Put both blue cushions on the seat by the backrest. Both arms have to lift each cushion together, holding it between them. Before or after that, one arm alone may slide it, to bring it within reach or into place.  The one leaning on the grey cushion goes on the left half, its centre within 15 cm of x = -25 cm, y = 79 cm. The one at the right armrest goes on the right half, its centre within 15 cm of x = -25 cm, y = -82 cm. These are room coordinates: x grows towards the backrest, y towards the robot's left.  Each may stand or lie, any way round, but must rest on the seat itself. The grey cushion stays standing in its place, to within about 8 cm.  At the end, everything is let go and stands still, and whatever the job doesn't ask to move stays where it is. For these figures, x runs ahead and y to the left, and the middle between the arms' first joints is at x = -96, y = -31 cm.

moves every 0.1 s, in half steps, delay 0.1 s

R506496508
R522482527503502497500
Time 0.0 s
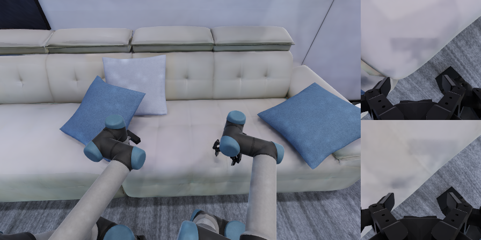C544 R559700383500600496578498437085 L431701377497600497579501438085

R547460556507506496500
R581434592513510491500
R621406629518514488500
R662384661523518483500
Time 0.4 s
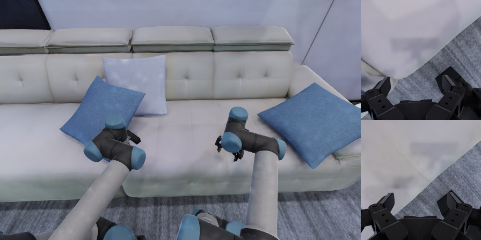C544 R564696389501600499577498436085 L431701377497600497579501438085

R639404632520514487500
R669392649523516483500
R706380660524520480500
R673402629519516482500
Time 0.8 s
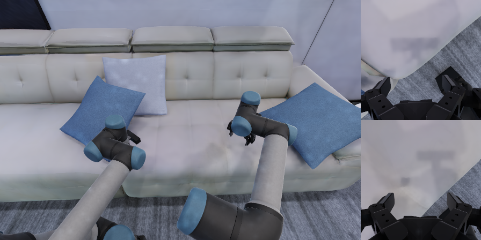C544 R581683406508599508572500431085 L431701377497600497579501438085

R716388645522520479500
R665420604517514484500
R713404619520518480500
R762392626523522475500
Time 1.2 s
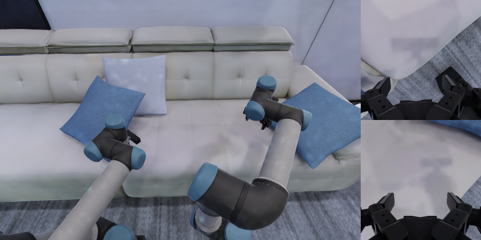C544 R604670423517597516567501426085 L431701377497600497579501438085

R721412602518520478500
R769404603521524475500
R703432571516518479500
R746424570519520476500
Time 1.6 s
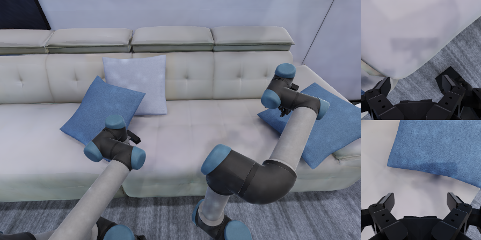C544 R632658436527594522561501420085 L431701377497600497579501438085

R688446548513516481500
R736436546516520477500
R775432538518524472500
R729446528514520477500
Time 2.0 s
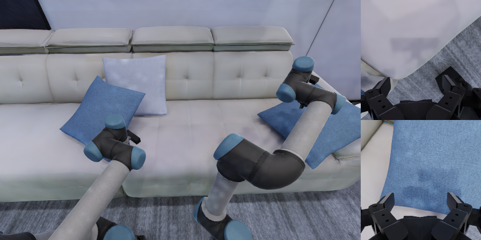C544 R658650444538589526554502416085 L431701377497600497579501438085

R754444516514522473500
R763450500514522473500
R708462496510518478500
R716466483510518478500
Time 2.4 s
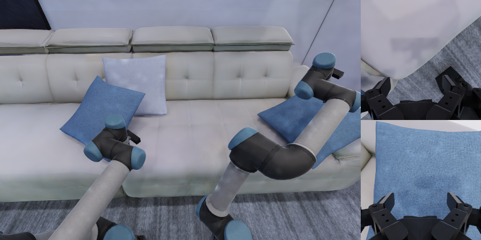C544 R688643446550582528547502412085 L431701377497600497579501438085

R706470474510518478500
R699474468510518478500
R675480466508518479500
R634488470506514485500
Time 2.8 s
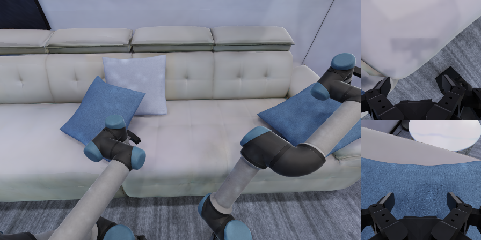C544 R713638444559576528540502409085 L431701377497600497579501438085

R589494478503510490500
R554500485502506494500
R529502491
R516504496
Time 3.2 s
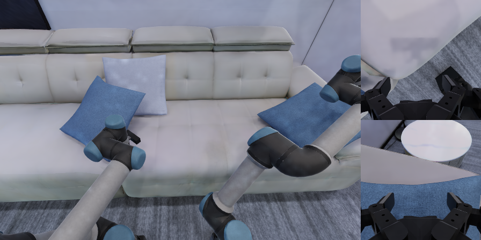C544 R725636441564572526536502407085 L431701377497600497579501438085

R509506498
R506506500
R504506499
R502504499
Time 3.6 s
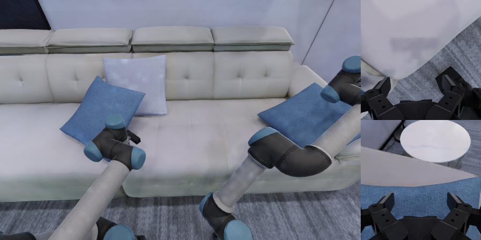C544 R726637441565572526536501407085 L431701377497600497579501438085

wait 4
R505508503 L510494501
R511516507 L520488501502504501500
R516522509 L531480502
R520526511 L537476502504506499500
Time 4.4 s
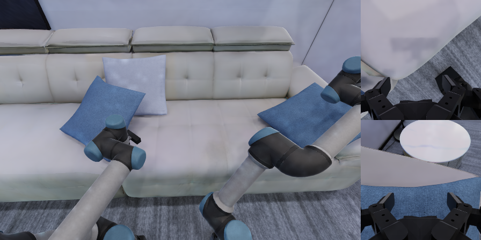C544 R727638441565572526536501407085 L432701377497600497578501438085

R522528512 L541472503504508499500
R520524511 L537474502504506499500
R520522510499498498500 L537472502504508499500
R518520509 L539472502504506499500
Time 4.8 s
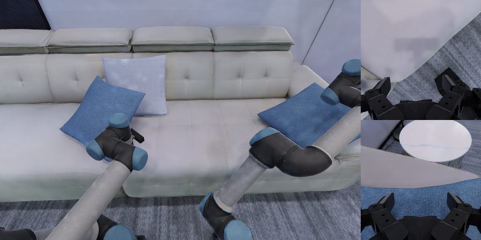C544 R730641442565572526536501407085 L437698377497600499577502436085

R518520509 L541470503504508499500
R518522509 L541470503504508499500
R518524509 L543470503504508499500
R516522509 L537472502504506499500
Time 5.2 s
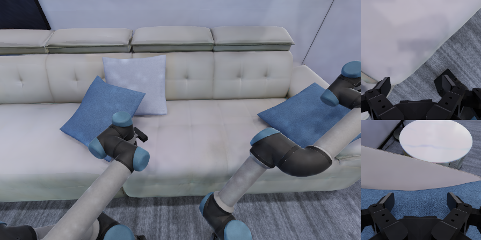C544 R732643443565571526536500407085 L441695377497600500575502434085

R516520509 L539472502504506499500
R514518508 L539472502504506499500
R514516508 L541472503504506499500
R514516508 L541470503504506499500
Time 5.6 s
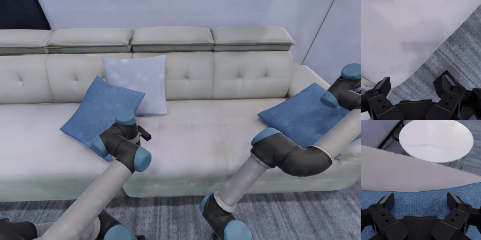C544 R734646444565571526536500407085 L446692377497600502573503432085

R514516508 L543470503504508499500
R512514507 L537472502504506499500
R513516506499502498500 L538474504504508499500
R512518503499504498500 L540474505504508499500
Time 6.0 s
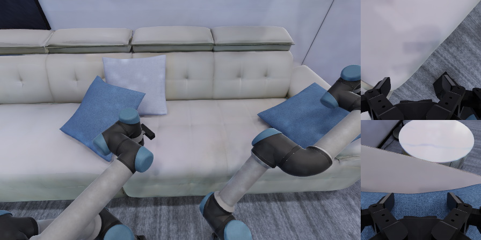C544 R735649445565571525536500407085 L451689378498600504571504430085

R512520501496506499500 L542474507504508499500
R512524501496508499500 L544474507504508499500
R510526503496510499500 L544474507504508499500
R508522502498508499500 L540476506502506499500
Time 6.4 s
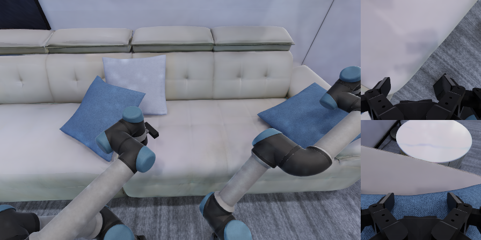C544 R737651445566571523534499406085 L455686378498600505569505428085

R501526502497508503500 L539478508504506499500
R496530501497508505500 L540480513504508499500
R490536499497508510500 L541480515504508499500
R488538499497508512500 L543480516505508497500
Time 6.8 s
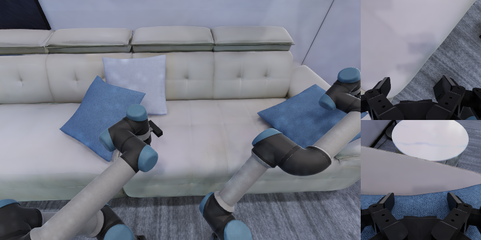C544 R738654445567572520531498405085 L460684379499600507567506426085

R486542498496508514500 L545480516505508497500
R486540498496506514500 L541482515505508497500
R484542498496506514500 L541482517504508499500
R482542499496506515500 L542484520504508499500
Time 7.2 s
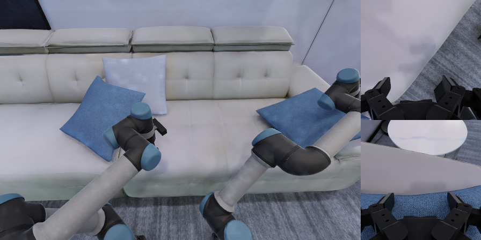C544 R737657444564575517527498404085 L465682381500600508564507424085

R478542498496506515500 L544484522504508499500
R478544498495506517500 L546484523506510500500
R476542496497506518500 L546484523507510498500
R478538496498506516500 L540486521505510497500
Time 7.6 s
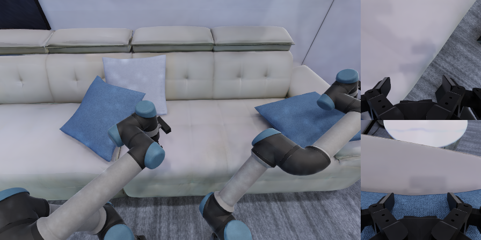C544 R735662443560579514525498403085 L470680383500599510562508422085

R478538496498506516500 L540486521505508497500
R478538496498506514500 L541488523504508499500
R476538496498506516500 L543488526504508499500
R474538495498506516500 L545488526506510500500
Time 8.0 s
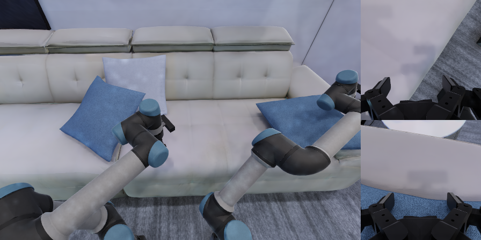C544 R733666442555583512523499403085 L474679386501599512559509420085

R474538495498506516500 L544488528506510500500
R476532496498506514500 L539490525506510500500
R474530495499506512500 L539490525505510497495
R472530495499506512500 L539490525505508497495
